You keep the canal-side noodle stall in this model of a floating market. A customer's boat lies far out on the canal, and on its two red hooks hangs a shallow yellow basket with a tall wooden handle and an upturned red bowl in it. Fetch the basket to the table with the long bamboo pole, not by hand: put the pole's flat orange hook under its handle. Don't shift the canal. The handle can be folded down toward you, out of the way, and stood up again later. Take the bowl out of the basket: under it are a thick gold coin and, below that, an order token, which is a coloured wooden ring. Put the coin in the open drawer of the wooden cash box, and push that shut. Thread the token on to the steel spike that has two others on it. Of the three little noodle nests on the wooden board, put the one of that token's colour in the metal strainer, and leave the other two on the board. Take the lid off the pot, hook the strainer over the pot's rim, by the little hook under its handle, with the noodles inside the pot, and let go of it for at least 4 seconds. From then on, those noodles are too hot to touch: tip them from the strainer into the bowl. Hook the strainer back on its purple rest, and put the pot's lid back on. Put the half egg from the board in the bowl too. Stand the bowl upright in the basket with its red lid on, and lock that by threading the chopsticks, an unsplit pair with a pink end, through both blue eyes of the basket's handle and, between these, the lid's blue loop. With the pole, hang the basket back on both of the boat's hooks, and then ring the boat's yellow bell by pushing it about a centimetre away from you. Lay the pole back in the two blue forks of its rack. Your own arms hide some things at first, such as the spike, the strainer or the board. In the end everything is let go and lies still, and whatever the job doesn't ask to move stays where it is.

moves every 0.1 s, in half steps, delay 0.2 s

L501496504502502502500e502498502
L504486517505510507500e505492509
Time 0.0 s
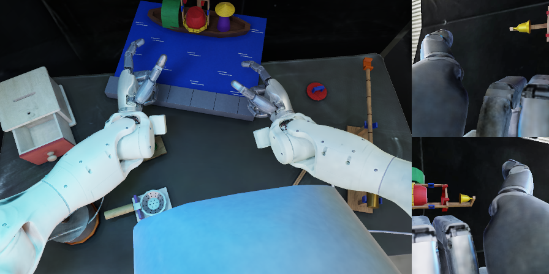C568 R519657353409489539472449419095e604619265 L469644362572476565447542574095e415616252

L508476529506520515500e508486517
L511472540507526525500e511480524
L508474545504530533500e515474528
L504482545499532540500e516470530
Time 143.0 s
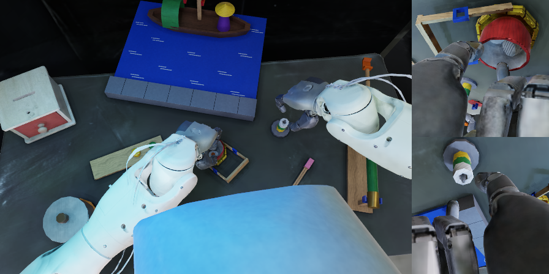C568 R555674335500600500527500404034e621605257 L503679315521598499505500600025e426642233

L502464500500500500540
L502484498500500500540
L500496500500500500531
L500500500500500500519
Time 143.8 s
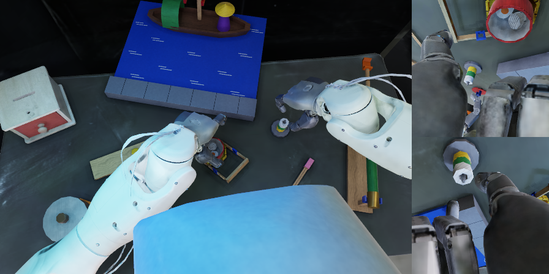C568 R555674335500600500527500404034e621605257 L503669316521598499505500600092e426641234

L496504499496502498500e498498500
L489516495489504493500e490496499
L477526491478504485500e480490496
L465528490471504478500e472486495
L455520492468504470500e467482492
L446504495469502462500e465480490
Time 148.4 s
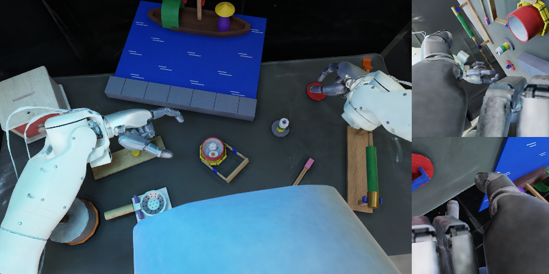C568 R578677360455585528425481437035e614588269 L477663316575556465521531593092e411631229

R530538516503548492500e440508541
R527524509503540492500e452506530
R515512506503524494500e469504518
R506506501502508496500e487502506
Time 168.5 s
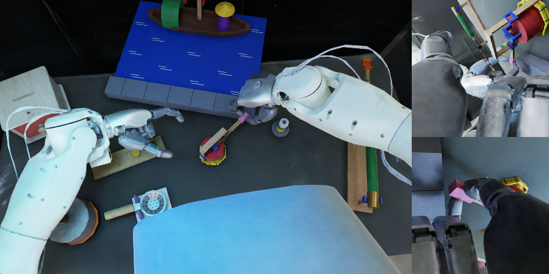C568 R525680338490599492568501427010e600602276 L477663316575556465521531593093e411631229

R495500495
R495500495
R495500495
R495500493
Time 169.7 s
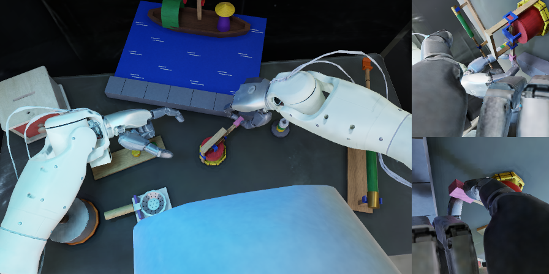C568 R522680335490599493568501427010e600602276 L477663316575556465521531593093e411631229

hold
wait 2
R495500495
R491500491
R489500491
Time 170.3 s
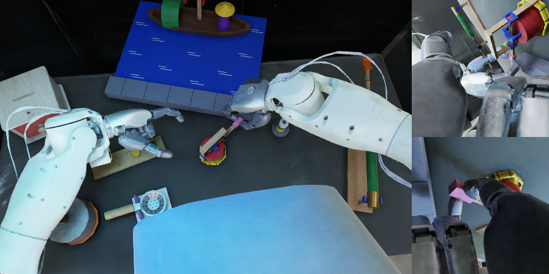C568 R521680334490599492568501427010e600602276 L477663316575556465521531593093e411631229

R491500491
R491500491
R491500493
R493500493
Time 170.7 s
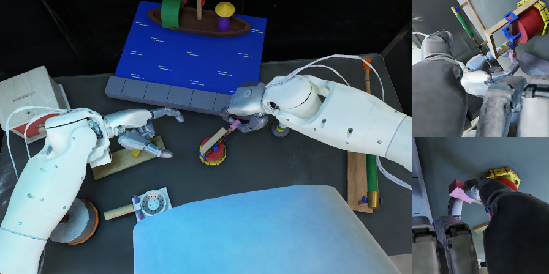C568 R519680333490599492568501427010e600603276 L477663316575556465521531593093e411631229

R493500493
R495500495
R495498495
R495498493
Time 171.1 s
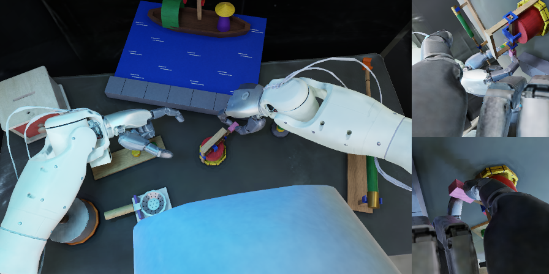C568 R518680332490599492568501427010e600603276 L477663316575556465521531593093e411631229

R495500495
R495500495
R495500495
R495500495
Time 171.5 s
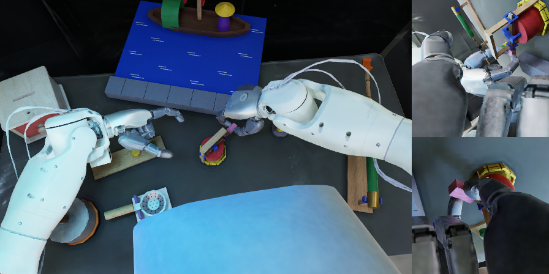C568 R517680330490599492568501427010e600603276 L477663316575556465521531593093e411631229

R493500495
R493500493
R495500493
hold
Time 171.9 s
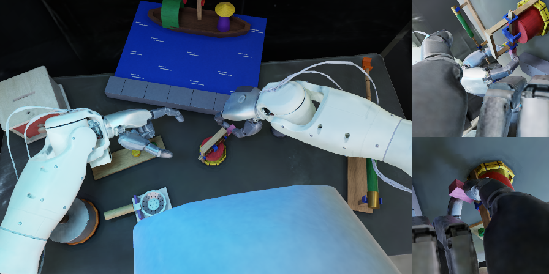C568 R515680329490599492568501427010e600603276 L477663316575556465521531593093e411631229

hold
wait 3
R500500500500500502527
R500500500500498502527
R500500500500498500518
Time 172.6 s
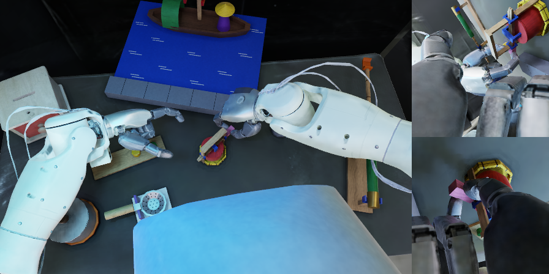C568 R515680329490599492568501427014e600603276 L477663316575556465521531593093e411631229

hold
hold
hold
hold
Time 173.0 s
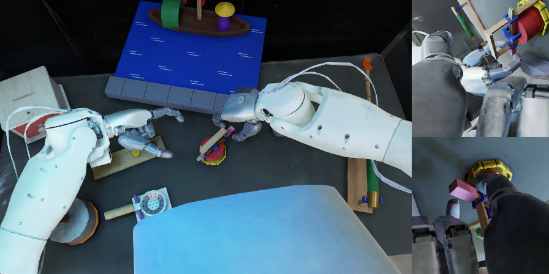C568 R515680329490599492568501427031e601602276 L477663316575556465521531593093e411631229

R512466514
R525430525
R520430521500502500517
R507448507500502500517
R502474500500500500509
R502492502
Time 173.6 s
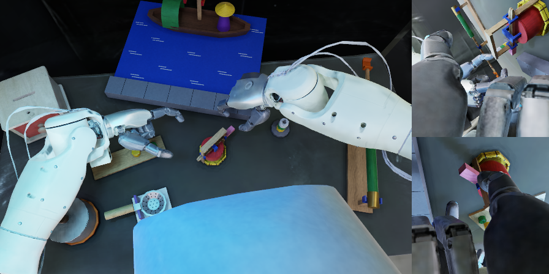C568 R518667332490599492568501427047e603598275 L477663316575556465521531593093e411631229

hold
hold
hold
hold
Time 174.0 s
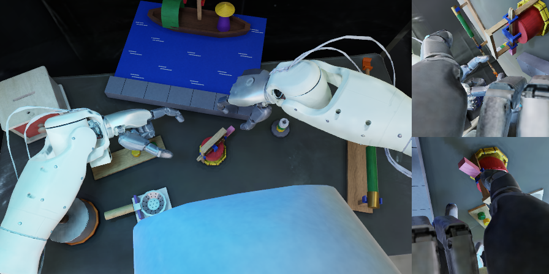C568 R519667332490599492568501427047e604596275 L477663316575556465521531593093e411631229

R502500500e502498498
R514500504498506500500e506496497
R527502507494512499500e511490495
R543504511492516497500e515486494
R557502515490522497500e519482490
R570502517488528498500e526478487
R582502518486534498500e528474483
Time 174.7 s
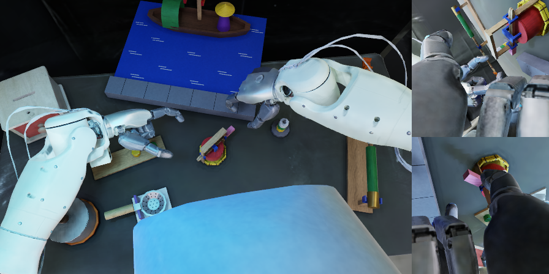C568 R527667334490599487559496419047e607594273 L477663316575556465521531593093e411631229

R594500518484538496500e531472480
R603498515482542498500e533472476
R612498510482546500500e536470470
R618496507480550501500e537470466
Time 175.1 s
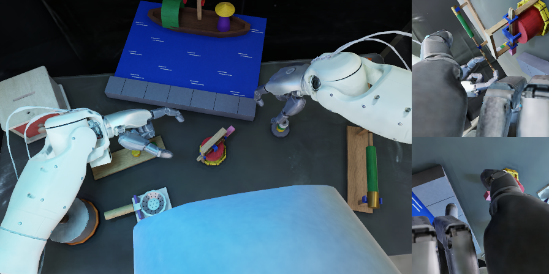C568 R547667337486597478534484407047e613588269 L477663316575556465521531593093e411631229

R623494501477554503500e537472462
R624494493477556505500e538474458
R623492485477558507500e538478452
R620492477476560511500e537480448
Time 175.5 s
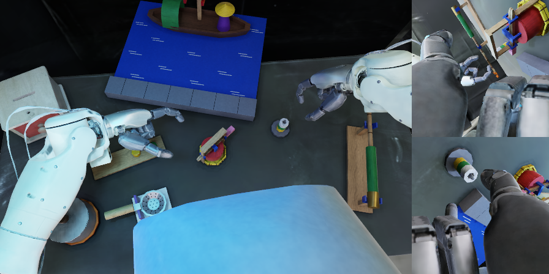C568 R572667337473592470497468405047e621582261 L477663316575556465521531593093e411631229

R615494468476560515500e535484446
R606496461475560519500e533490444
R596498456475560521500e532496442
R583498452477558525500e528500441
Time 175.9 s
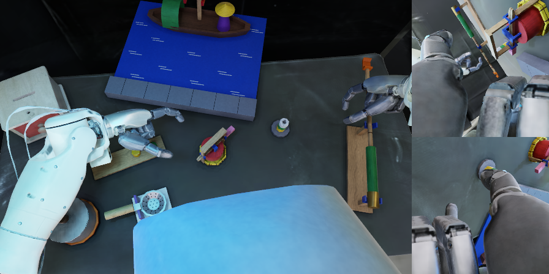C568 R596666330449581471462449423047e628579251 L477663316575556465521531593093e411631229

R571500449476556529500e526504441
R559502447476554531500e521510444
R547506447478550533500e519514446
R536506452481546536500e515520447
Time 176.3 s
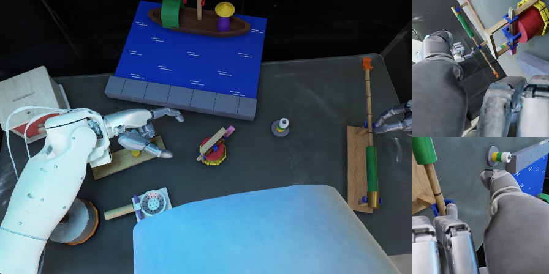C568 R611666318424563485449427455047e634580239 L477663316575556465521531593093e411631229

R526506455481544538500e512522451
R517506458483540538500e510524455
R511508463485536538500e507524461
R505510464485532536500e504524466
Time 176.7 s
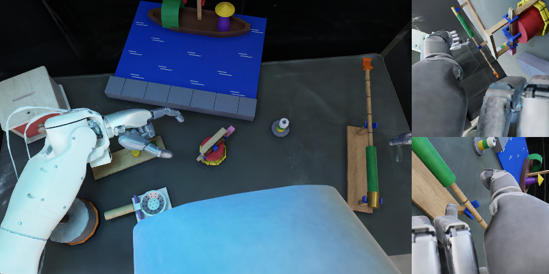C568 R617667308406534509465408484047e637585227 L477663316575556465521531593093e411631229

R499506474488526533500e502528466
R494502483492524531500e502528472
R494502485494520530500e499524476
R496504483493516523500e498520482
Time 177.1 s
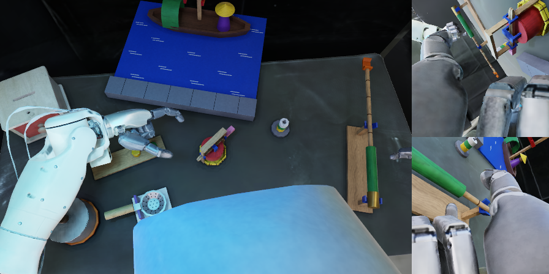C568 R617668303404514524485401496047e637590221 L477663316575556465521531593093e411631229

R495500491496512518500e500516486
R495504493496508514500e499512490
R497502496499506508500e499508496
Re500502498
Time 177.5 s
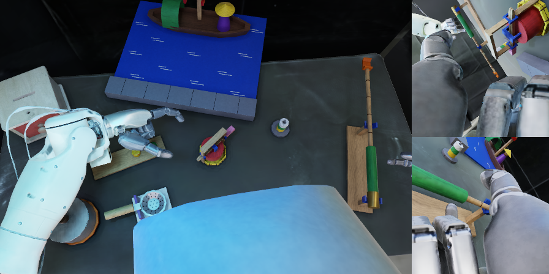C568 R615669300405501532499400500047e637593218 L477663316575556465521531593093e411631229

hold
hold
hold
hold
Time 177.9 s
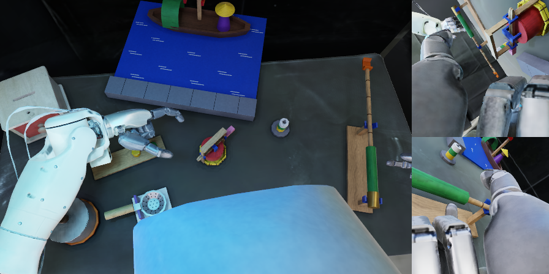C568 R615669300406500534500400500047e637594218 L477663316575556465521531593093e411631229

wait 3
R496510501
R492522503
R491524507e497522510
R491524507e496530503
R491522507
R492522503
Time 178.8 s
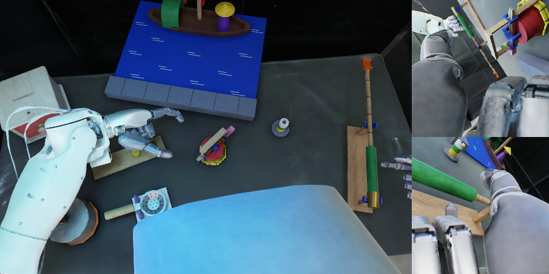C568 R613674301406500534500400500047e636597218 L477663316575556465521531593093e411631229

R489516505
R485512504
R481506506
R475502509
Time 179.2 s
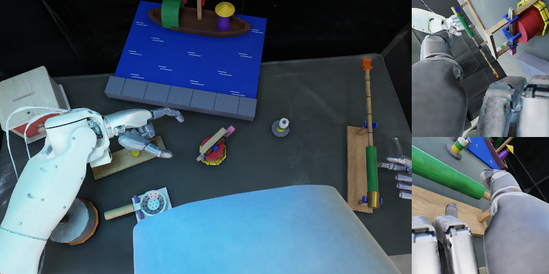C568 R611678302406500534500400500047e635603218 L477663316575556465521531593093e411631229

R475500509
R481500506
R490500503
R494500503
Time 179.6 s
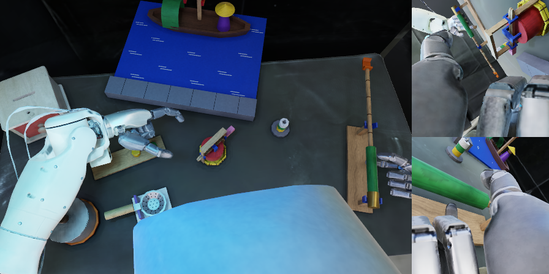C568 R606678303406500534500400500047e635604218 L477663316575556465521531593093e411631229

R496500501500498500460
R498502500500498500460
R500502498500498500476
R500500498500500500483
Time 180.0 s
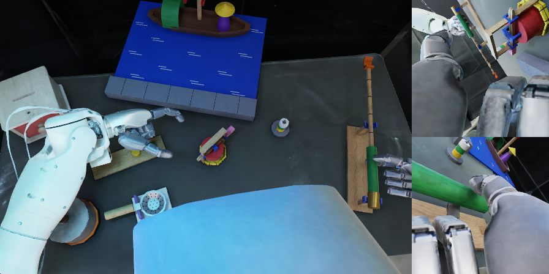C568 R605678304406500533500400500020e635604218 L477663316575556465521531593093e411631229

R500500498500500500483
R500502500500500500483
R500462500
R500422500
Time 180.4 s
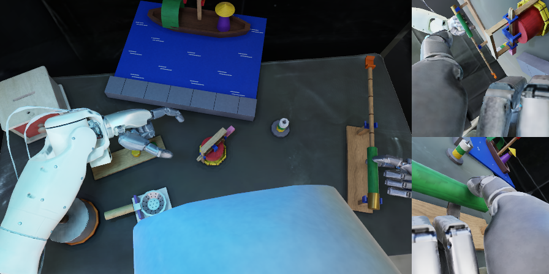C568 R605678304406499533501400500020e635601218 L477663316575556465521531593093e411631229

R500408500
R489412493e450294659
R509408495e434262689
R499406496e417238723
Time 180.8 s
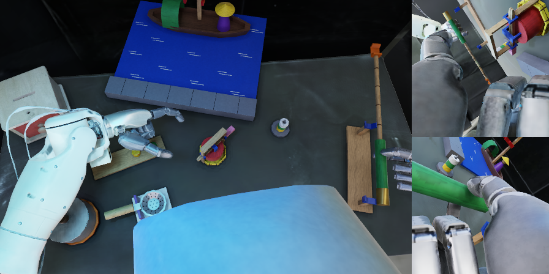C568 R606664304406499534501400499019e637590218 L477663316575556465521531593093e411631229

R490426499e415258729
R488450498e414278733
R486470500e414300733
R486484500e415320729
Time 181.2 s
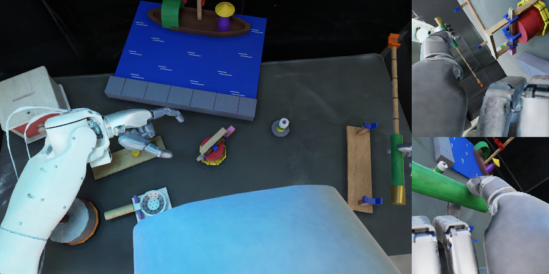C568 R607654304406500535500400499019e638581216 L477663316575556465521531593093e411631229

R486494500e416340721
R484502498e417358711
R482506500496496501490e418378699
R476508501496494503490e422400684
